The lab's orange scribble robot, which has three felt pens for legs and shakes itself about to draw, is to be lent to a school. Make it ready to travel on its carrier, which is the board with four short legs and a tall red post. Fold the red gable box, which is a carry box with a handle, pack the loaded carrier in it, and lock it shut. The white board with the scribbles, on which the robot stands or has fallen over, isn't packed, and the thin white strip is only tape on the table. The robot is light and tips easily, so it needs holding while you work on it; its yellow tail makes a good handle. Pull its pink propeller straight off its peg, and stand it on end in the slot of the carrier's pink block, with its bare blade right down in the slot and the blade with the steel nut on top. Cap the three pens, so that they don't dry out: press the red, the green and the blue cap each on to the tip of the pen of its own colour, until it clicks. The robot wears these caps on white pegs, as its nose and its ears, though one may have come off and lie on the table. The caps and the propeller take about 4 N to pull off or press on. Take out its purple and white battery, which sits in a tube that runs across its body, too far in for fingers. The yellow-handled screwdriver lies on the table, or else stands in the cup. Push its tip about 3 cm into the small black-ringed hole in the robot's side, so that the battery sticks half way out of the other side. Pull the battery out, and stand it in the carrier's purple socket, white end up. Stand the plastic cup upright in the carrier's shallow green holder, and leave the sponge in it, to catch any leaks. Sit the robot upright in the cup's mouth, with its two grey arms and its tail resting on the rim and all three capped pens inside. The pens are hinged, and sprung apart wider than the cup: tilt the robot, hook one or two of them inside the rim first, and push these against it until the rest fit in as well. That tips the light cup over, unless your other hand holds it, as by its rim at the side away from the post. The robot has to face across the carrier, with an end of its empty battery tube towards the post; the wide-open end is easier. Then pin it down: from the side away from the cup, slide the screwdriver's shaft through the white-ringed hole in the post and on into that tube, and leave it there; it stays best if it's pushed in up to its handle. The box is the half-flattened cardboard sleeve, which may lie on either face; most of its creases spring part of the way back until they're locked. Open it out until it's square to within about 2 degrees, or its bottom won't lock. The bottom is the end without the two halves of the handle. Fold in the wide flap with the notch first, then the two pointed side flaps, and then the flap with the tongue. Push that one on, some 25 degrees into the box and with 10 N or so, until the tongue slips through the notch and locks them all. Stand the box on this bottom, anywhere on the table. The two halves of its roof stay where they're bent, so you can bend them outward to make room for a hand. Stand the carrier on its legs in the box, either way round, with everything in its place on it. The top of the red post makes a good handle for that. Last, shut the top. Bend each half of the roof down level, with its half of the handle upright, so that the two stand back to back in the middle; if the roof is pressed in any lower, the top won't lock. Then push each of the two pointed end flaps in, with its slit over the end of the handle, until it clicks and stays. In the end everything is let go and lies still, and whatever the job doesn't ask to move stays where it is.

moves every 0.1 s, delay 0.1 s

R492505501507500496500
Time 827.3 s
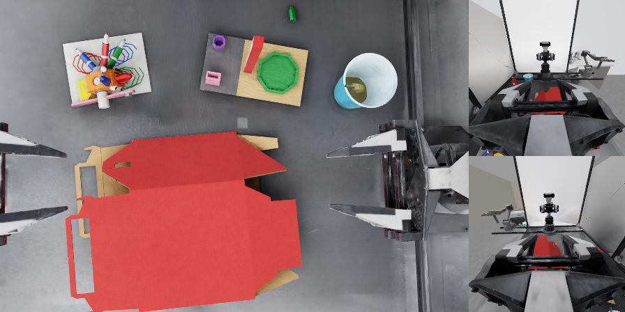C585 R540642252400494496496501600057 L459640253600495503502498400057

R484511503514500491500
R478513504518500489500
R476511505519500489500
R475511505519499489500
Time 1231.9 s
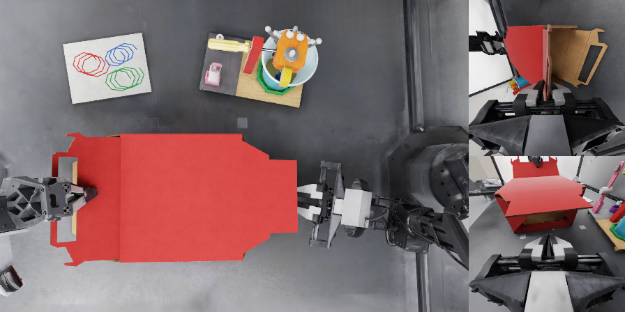C585 R532709246405526515515500599000 L458683248572568510431573497004

L495508497500500503497
L496508498500500503497
L496508498500500503497
L496508498500500503497
L496509498500500503497
L496509498500500503497
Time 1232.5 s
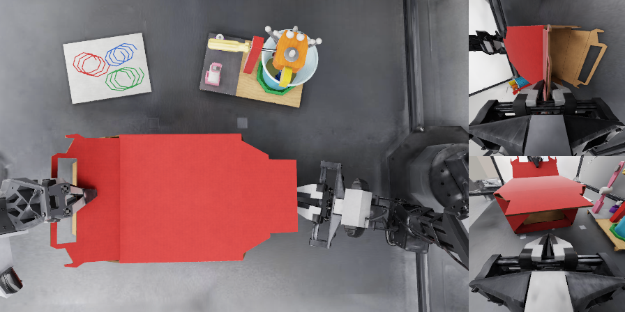C585 R532709246405526515515500599000 L458683248572568510432573497004

L496508498499499503497
L496508498500500503497
L496508498500500503497
L496508499500499503497
L496508499500499503497
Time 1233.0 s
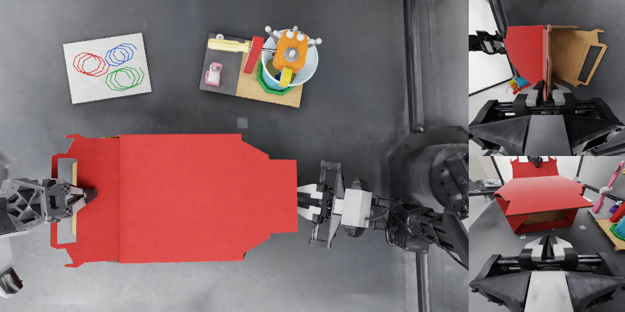C585 R532709246405526515515500599000 L458683248572568510432573497004

L496508499500500503497
L496508499500500503497
L496508499500500503497
R515487499499500496500 L496507498500500503497
R530475498499500492500 L496508499500500503497
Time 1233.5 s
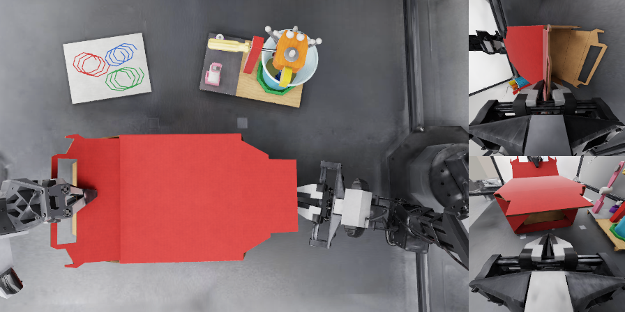C585 R532708246405527515516500599000 L458683248572568510432573497004

R534464497498499490500 L496508499500500503497
R530462497497499488500 L496508499500500503497
R518458499495499487500 L496508499500500503497
R509456497493498487500 L496508499500500503497
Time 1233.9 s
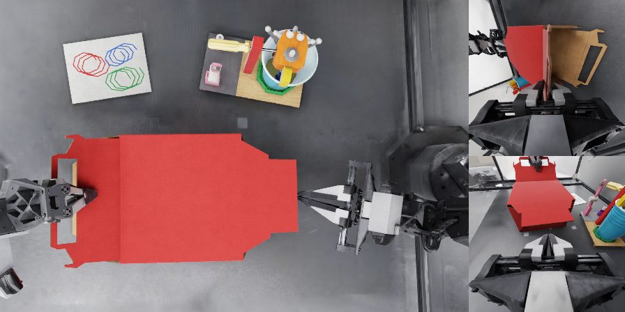C585 R542695246409538515515495599000 L458683248572568510432573497004

R489462496492496491500 L496508499500500503497
R474469496492495495500 L496508499500500503497
R468487499495494498500 L496508499500500503497
R466499498497493501500 L496508499499500503497
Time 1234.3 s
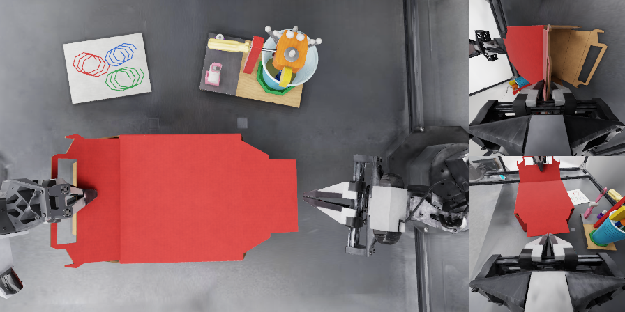C585 R539685246413549508509499600000 L458683248572568510432573497004

R475517497500494503500 L496507499499500503497
R484528497502496504500 L496508499500500503497
R487532495504496506500 L496508499500499503497
R486534496504496507500 L495508499500499503497
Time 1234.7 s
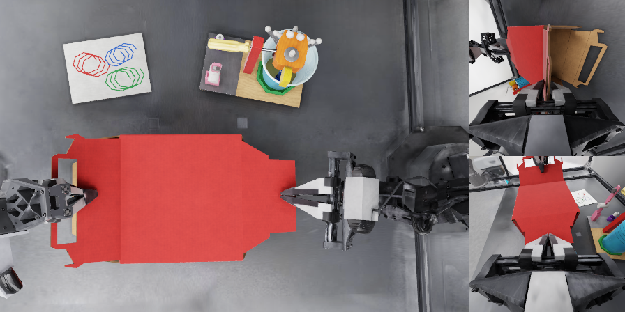C585 R532691246411546505507503600000 L458683248572568510432573497004

R480529497504496509500 L495508499500499503497
R476525498503497510500 L496508499500499503497
R474520499502498509500 L496508499500500503497
R472513499501499508500 L496508500500500503497
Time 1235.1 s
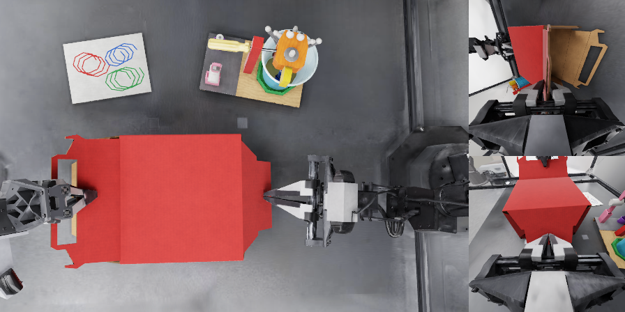C585 R526702246407537504504500600000 L458683248572568510432573497004

R474508499500500507500 L496508500500500503497
R476504499500500506500 L495508499499500503497
R478501499499500505500 L496508499500500503497
R480498500499500505500 L496508499500500503497
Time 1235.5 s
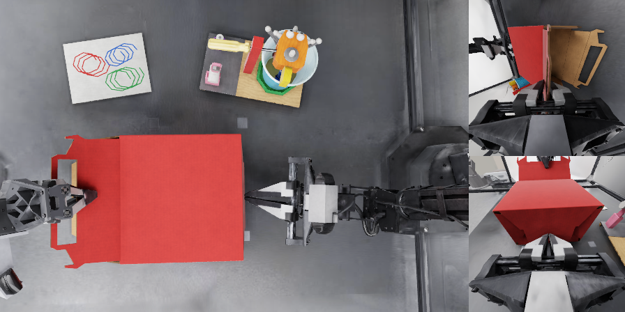C585 R518706245405531504504499600000 L458683248572568510432573497004

R485497500499500504500 L496508499500499503497
R487496501499500503500 L496508500500499503497
R486495501499500503500 L496508500500499503497
R485494501499501504500 L496508500500499503497
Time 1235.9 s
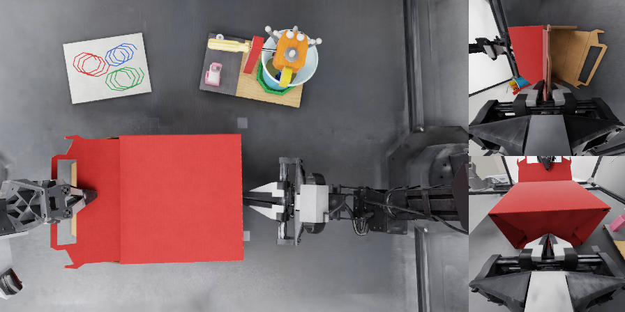C585 R515706245404529503503499600000 L458683248572568510432573497004

R488495501499501503500 L496507499500500503497
R488494501499501503500 L496507500500500503497
R488494501499501503500 L496508500500499503497
R486493501499500504500 L496508499500500503497
